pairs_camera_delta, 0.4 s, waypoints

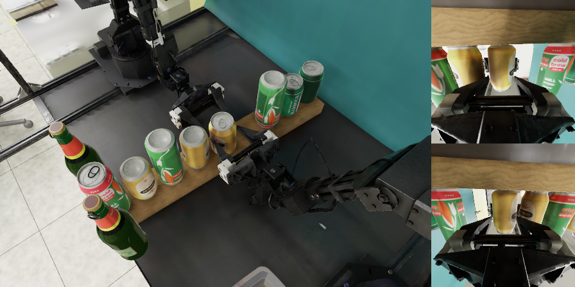R 32 -14 714, -58 -57 57, -80 53 -28, 62. L 3 -47 728, 64 69 -34, 77 -56 31, 63. Camera 699, -3 -55 -83

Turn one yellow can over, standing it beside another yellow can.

R: position x=+6 y=+3 z=-13 rotation rx=+0.0 ry=-0.2 rz=+0.4 grip=+2 | L: position x=-9 y=-10 z=+5 rotation rx=+1.2 ry=-0.4 rz=+0.1 grip=+1
